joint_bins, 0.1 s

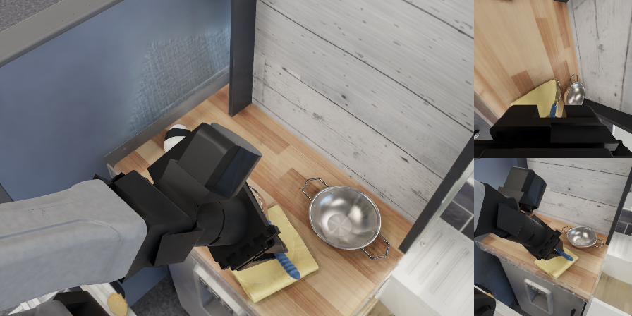R joints 2 61 19 -11 5 -70, 249 -46 45, 61 -6 -79, 74 -32 59, 10. Camera 40 -184 598, 41 41 -82, 71 -71 0

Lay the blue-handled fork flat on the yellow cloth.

128 132 129 128 128 128 0
